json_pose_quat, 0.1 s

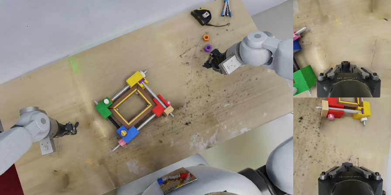R 392 -317 139, 28 27 -92, 92 19 34, 0. L 380 260 46, -5 -19 -98, 16 97 -19, 24. Camera 145 41 1239, 20 -9 -98, -42 -91 0
{"right": {"position": [0.392, -0.317, 0.139], "rotation": [0.029, 0.606, 0.770, 0.198], "gripper": 0.000}, "left": {"position": [0.380, 0.260, 0.046], "rotation": [0.016, -0.085, -0.992, 0.095], "gripper": 0.024}}

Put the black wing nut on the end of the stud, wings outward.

{"left": {"position": [0.403, 0.233, 0.059], "rotation": [0.018, -0.045, -0.997, 0.053], "gripper": 0.000}}
